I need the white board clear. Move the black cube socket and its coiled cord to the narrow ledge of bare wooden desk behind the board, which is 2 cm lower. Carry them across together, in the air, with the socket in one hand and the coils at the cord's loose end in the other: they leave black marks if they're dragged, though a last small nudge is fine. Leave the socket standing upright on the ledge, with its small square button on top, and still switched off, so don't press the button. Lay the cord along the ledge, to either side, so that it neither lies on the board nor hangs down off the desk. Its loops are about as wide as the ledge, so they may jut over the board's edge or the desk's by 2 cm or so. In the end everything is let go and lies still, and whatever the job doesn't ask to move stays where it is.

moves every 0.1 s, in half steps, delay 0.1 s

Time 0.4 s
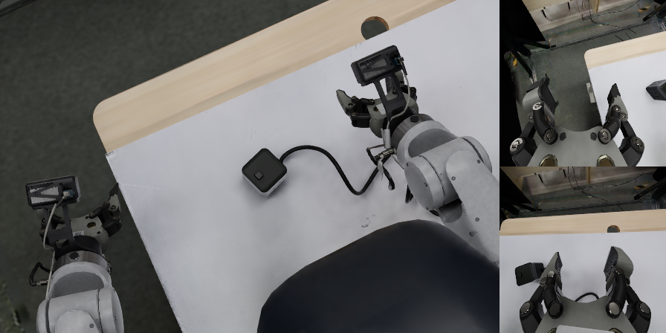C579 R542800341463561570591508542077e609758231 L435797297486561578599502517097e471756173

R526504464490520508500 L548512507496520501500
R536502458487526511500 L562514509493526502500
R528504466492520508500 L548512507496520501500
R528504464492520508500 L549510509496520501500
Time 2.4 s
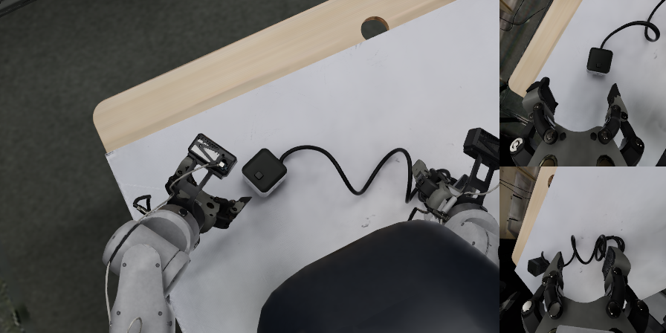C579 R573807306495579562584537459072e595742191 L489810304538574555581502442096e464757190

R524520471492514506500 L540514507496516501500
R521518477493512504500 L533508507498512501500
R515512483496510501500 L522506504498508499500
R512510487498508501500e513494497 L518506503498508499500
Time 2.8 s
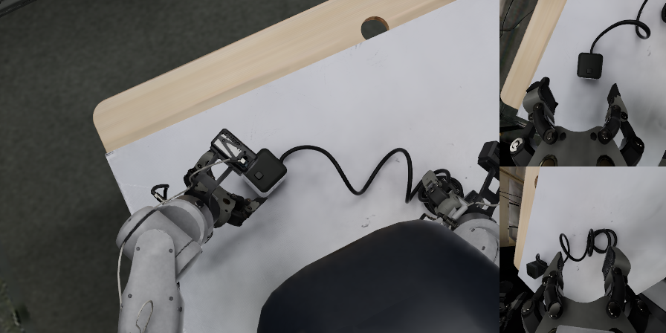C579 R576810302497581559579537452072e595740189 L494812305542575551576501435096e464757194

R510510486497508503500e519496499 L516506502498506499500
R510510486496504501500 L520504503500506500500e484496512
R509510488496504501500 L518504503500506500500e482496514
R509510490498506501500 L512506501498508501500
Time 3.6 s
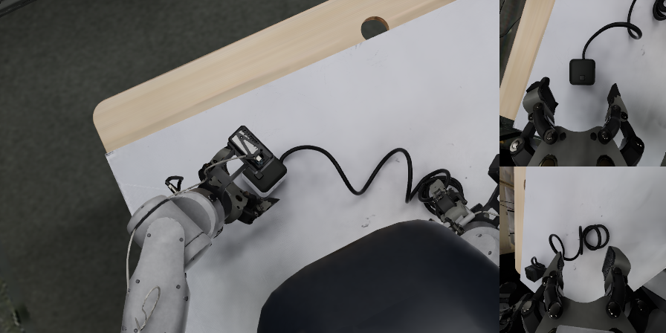C579 R579813298500583556574538444072e596739188 L500813305546576546571500430096e462756198

hold
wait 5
R500524506 L507522504500502500500
R503544513498502499500 L512542509
R503536511 L509536505
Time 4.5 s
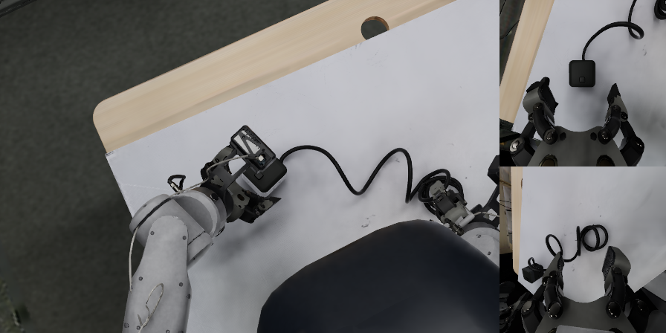C579 R580816298500583555574537444072e597740189 L501816306546576546570501429096e462756199

R501526513 L507528504
R501528513 L506526508500502500500
R501528511e512514518 L507528506e493494519
R502518509e515510514 L503518505
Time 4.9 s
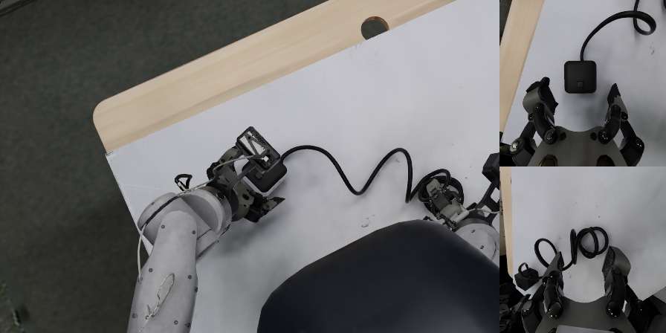C579 R580822300501584555573537443072e596743192 L503822307547576546570500428096e463756202

R500514506 L502516501
R498514508 L499516502
R498514508 L501516502
R500512508 L503514505
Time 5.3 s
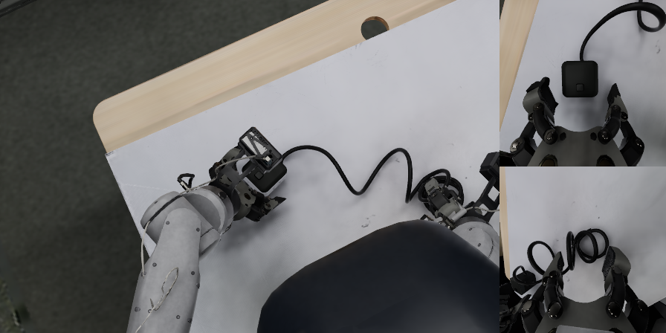C579 R580826301501584555574537443072e597744194 L503826308547576545569500428096e462755204

R500512506 L503514503
R500512506 L503512503
R501506504 L501506502
R501502504e509502505
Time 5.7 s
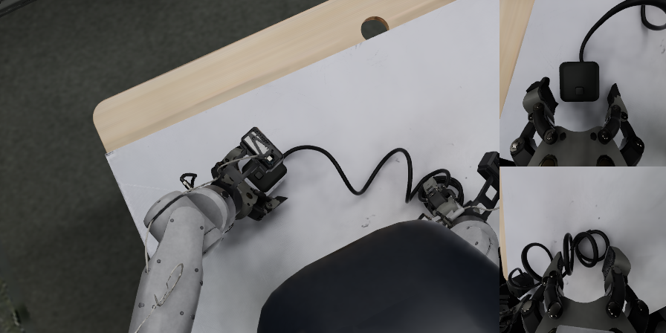C579 R580828302501584555574537443072e597745195 L504828308547576545569500428096e463755206

Re510500503
hold
hold
hold
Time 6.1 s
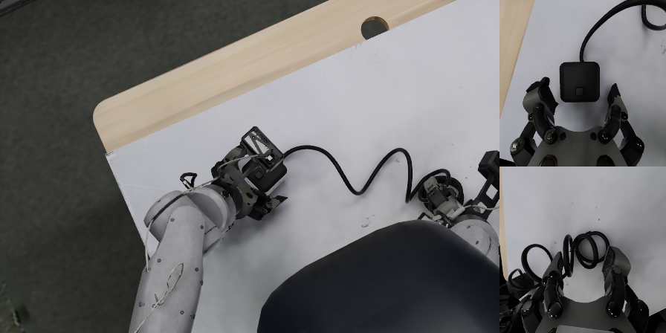C579 R580828302501583555574537443072e598746195 L504828309547576545569500428096e463755206

R498500499499500502460 L500500500498500499460
R498500499499500502460 L500500500498500499460
R500498500500500500460 L500500500500500500460
R501498502500500500460 L500500500500500500460
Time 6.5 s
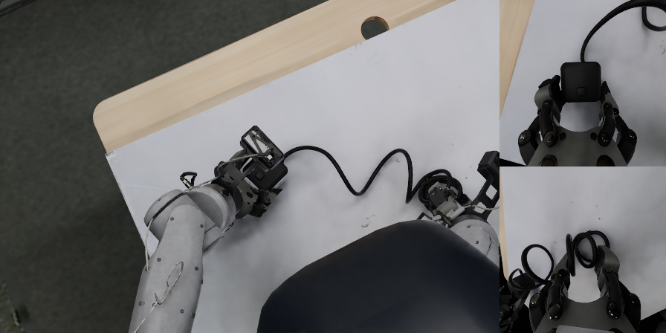C579 R580828302500584555573537443030e598746196 L504828309547576545569500428066e463755206

R499498502500500500470 L500500500500500500460
R499498502500500500487 L501500498500500500460
R500500500500500500494
R500500500500500500494
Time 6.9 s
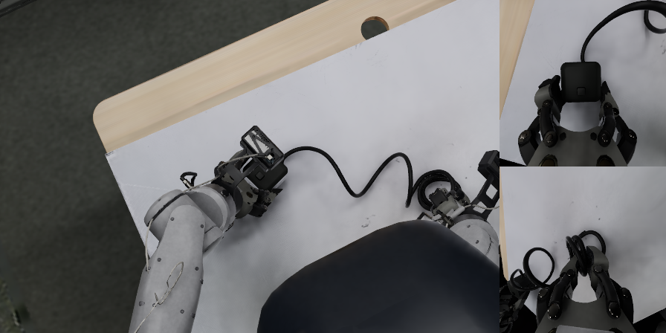C579 R580828302500584555573537443006e598746196 L504828309547576545569500428066e463755206

R500500500500500500494
R500478500 L498478499
R500456500 L500458500
R495444509 L496442514
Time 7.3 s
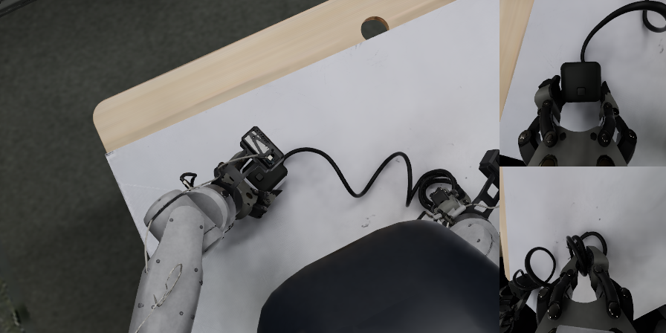C579 R580824303500584555573537443006e599746196 L504824308546577544569500428066e462755206

R491444516 L492440521
R486454527 L485452531
R484466535e485520519 L483462539
R487482525e480514511 L491480526
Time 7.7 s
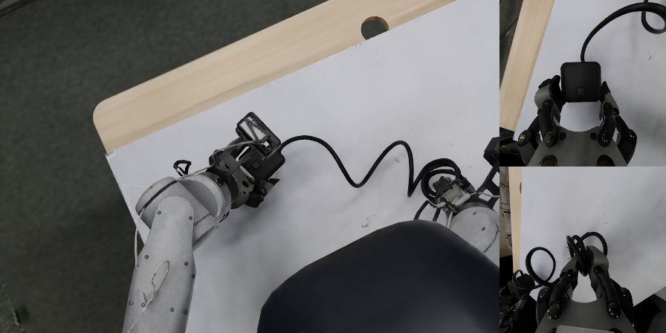C579 R578815307500584554574536443006e600746196 L501816313546577544569500428066e462755207

R495492511 L499490512
L503498503
L503498503
L501498502
L501496502
L501496502
L501496502
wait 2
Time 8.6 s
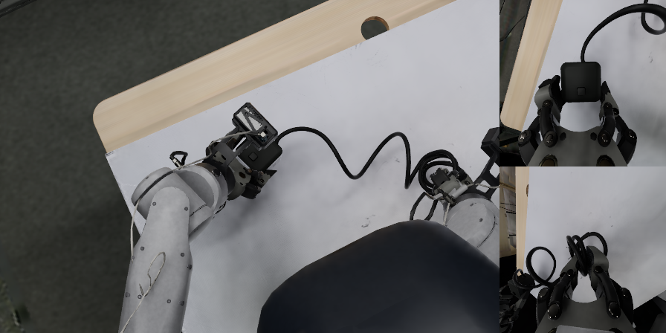C579 R577814308500584555573537443006e598748198 L501815314547576545569500428066e462754209

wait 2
R487500511500496500494 L489500503500496500490
R473500524502492501494 L478500506500492500490
R455500537502484501494 L462502508500488500490
R446502545500482500494e483532547 L452506508500484500490
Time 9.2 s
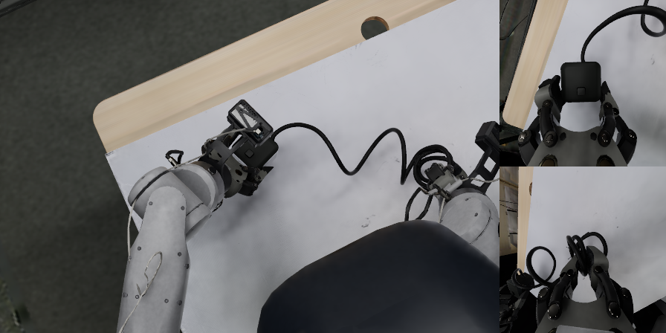C579 R573814312497584555576537447006e597750202 L498814316545576547573500431066e461754208

R452500545500484500494e470530542 L455506506498486501490
R448500546501486502494 L457504507498486501490
R446500547502484501494 L451504512500484500490
R441500550502480501494 L447504511500484500490
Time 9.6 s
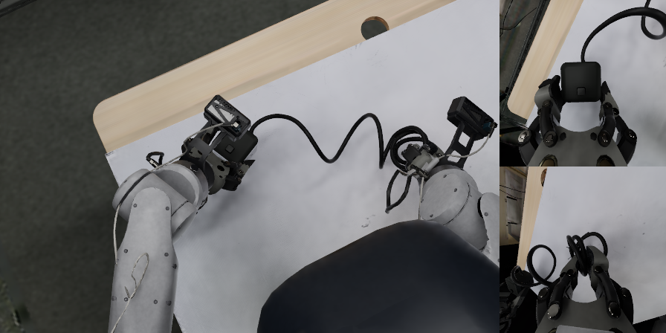C579 R564814319492584554581537455006e595755210 L490814318540576551579500438066e460754208

R442500553500480500494e474526557 L446506508500484500490
R444500553501482498494e466522557 L447504511500484500490
R440498552502484501494 L447506511498484501490
R438498552502482501494 L447504511499484502490
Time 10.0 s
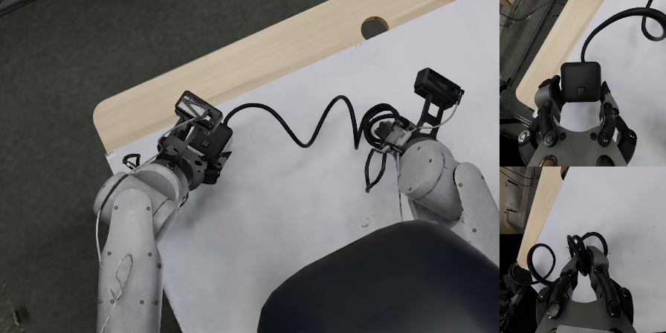C579 R553815329485584553586537466006e591760222 L480814320534576555585500448066e459754207

R442500553500480500494 L447502511500484500490
R442500553500480500494 L447504511500484500490
R444500553502482501494e471506561 L447504512499484502490
R443500551502482501494e467504559 L447504512499484502490
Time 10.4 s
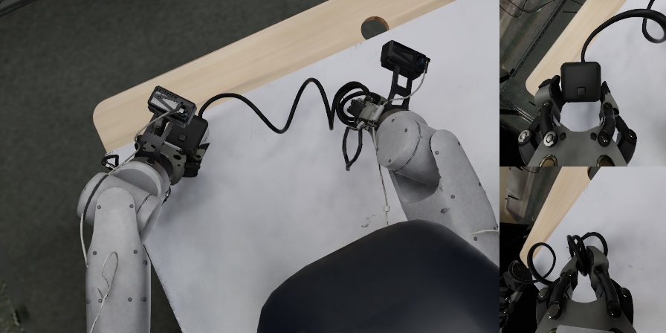C579 R540815340478583551590537479006e588762236 L469815323527576559591500459066e458753208

R443500549500484500494 L445504512500484500490
R443502551500482500494 L445506512500484500490
R444502553501482498494 L447508512499484502490
R447504552501482498494 L449508513499484502490
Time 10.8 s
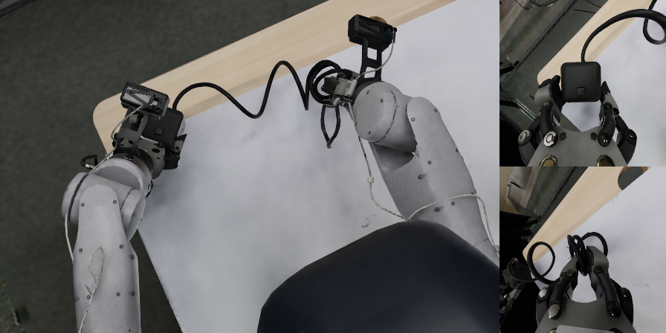C579 R529815350472583547592537490006e582762249 L459815326520576562595500469066e457752210

R444504553502482501494 L448508515499484502490
R446508554500484500494 L450510515500486500490
R465506536500490500494 L466508511500492500490
R468508535500490500494 L468512512500492500490
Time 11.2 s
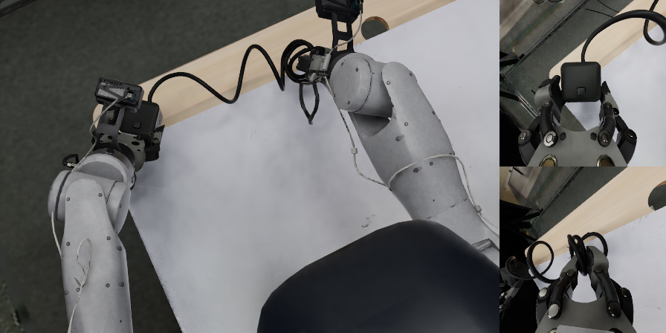C579 R520816358467583545593537499006e577760260 L451817329515576563597500477066e456751213

R462518539501488498494 L464516517499490502490
R466530542501492498494 L465534522498492501490
R474538536 L476540527
R485532519 L485532517
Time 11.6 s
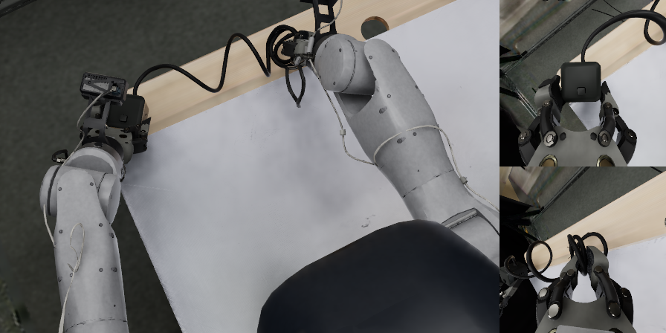C579 R514821366465583543593537505006e573756269 L445821333511576564598500483066e455748219

R491526512 L491528512
R492528512 L493530511
R496524507 L496524505
R497518503 L498520501
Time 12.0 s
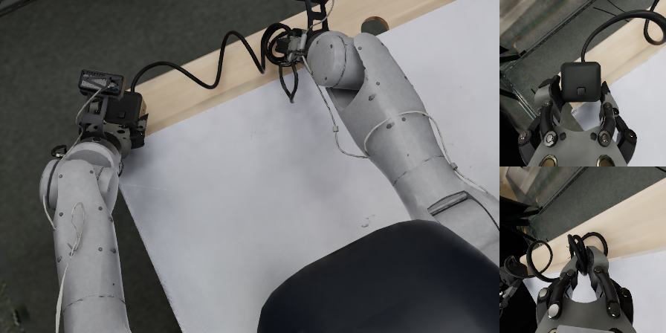C579 R512827369465583543593536505006e569753274 L443827336511576564599500483066e455744226

R498518501 L498520501
R498520499 L496520499
R498512499 L496512499
R498510499 L499510498
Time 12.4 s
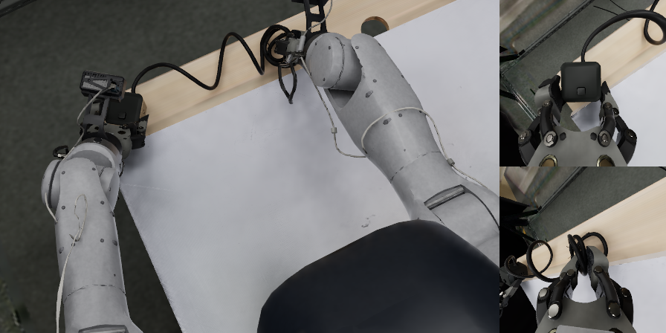C579 R512830369465584543593536505006e568751275 L443830336511576564599500483066e455741231

R498512499 L501514498
R501516498 L499518498
R501516498 L499516498
R501510498 L499510498e502494507
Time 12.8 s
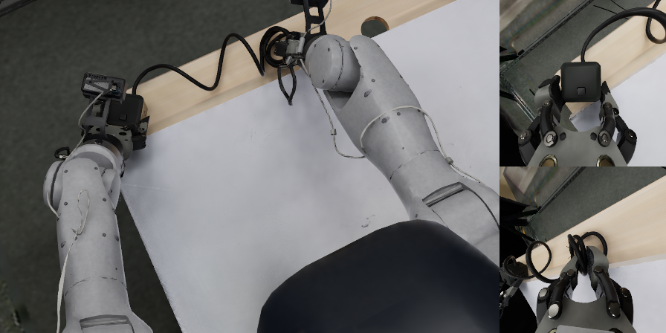C579 R512832369465583543593536505006e568751276 L443833336511576564599500483066e456739234

R499506498 L499504498
L497504495e500508492
L497504495
L499504496
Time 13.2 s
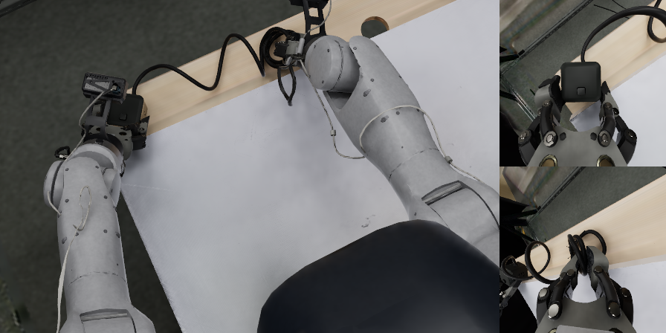C579 R512833369465583543593536505006e568750277 L443833336511576564598500483066e456738235

L501504496
L501504496
L499504496
L499504498
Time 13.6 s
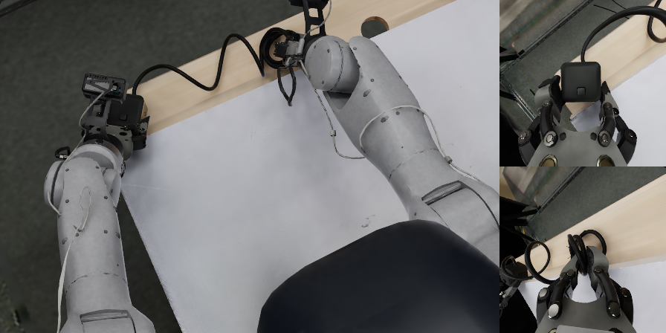C579 R512833369465583543593537505006e568750277 L443833336511576564598500482066e456738235

L499504498
L499502496e498506491
L499502496e499508489
L497504497
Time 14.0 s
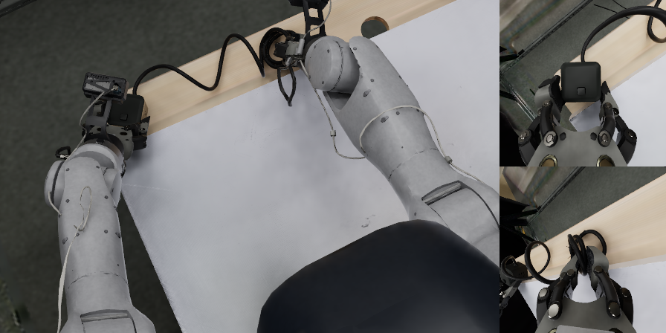C579 R512833369465583543593537505006e568750277 L443833336511576564598500482066e456738235

L497502497
L499502498e498506491
L499502498
hold
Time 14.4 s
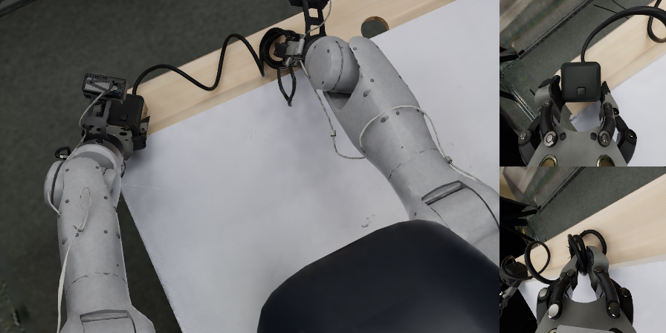C579 R512833369465583543593537505006e568750277 L443833336511576564598500482066e456738235

hold
hold
R500500500500498500540 L499502498500498500520
R500500500500498500540 L499502498500498500520
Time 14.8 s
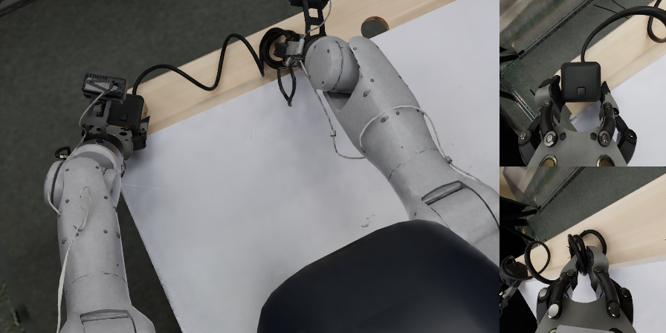C579 R511833369465583542593537505010e568750277 L443833336511576564598500482066e456738235

R502500501500500500540 L499502498500498500518
R503498503500500500529 L499494504
R501498502500500500516 L501496504
R501498502500500500507
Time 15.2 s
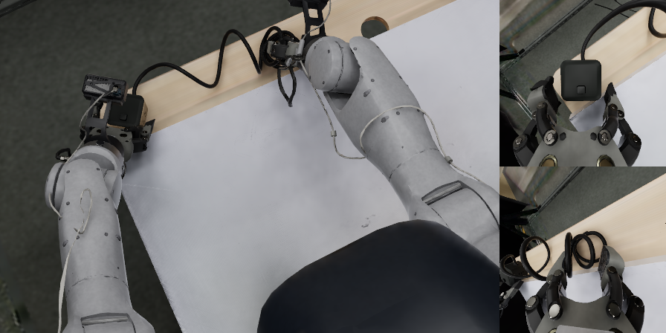C579 R511833369465583542593537505058e568750277 L443834336511576564599500483085e456739234

hold
L503496505
L501498502
R506484493 L501482490
